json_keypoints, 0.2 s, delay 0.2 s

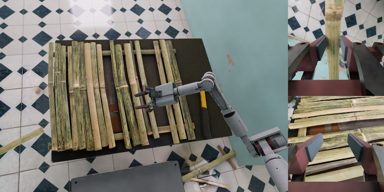R 511 -53 110, 10 71 -70, 99 -12 3, 52. L 301 665 65, -1 -1 -100, -89 -45 1, 28. Camera 256 90 873, 34 -21 -92, -15 -97 17
{"right": {"points": [498.9, -137.9, 194.0, 475.7, -48.4, 109.6, 546.7, -56.9, 111.4]}, "left": {"points": [301.9, 666.9, 185.1, 279.4, 654.3, 65.5, 322.1, 676.0, 64.8]}}

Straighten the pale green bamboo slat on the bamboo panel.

{"right": {"points": [497.9, -165.2, 207.5, 470.5, -89.0, 112.0, 542.3, -93.9, 114.5]}, "left": {"points": [361.7, 580.5, 197.6, 352.7, 575.6, 77.6, 371.3, 582.9, 77.6]}}
